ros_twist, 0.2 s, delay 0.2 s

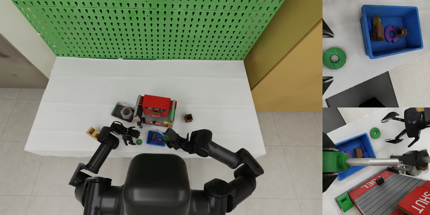R 333 -57 177, 35 49 -80, 85 -52 5, 28. L 350 169 51, -13 -48 -87, -96 28 -1, 60. Camera 70 -6 1249, 42 0 -91, 5 -100 2

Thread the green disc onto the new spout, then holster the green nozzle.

right_twist: {linear: {x: 0.000, y: 0.000, z: 0.000}, angular: {x: 0.00, y: 0.00, z: 0.00}}
right_gripper: {position: 0.000}
left_twist: {linear: {x: -0.003, y: -0.016, z: -0.036}, angular: {x: 0.00, y: 0.00, z: 0.00}}
left_gripper: {position: 0.062}
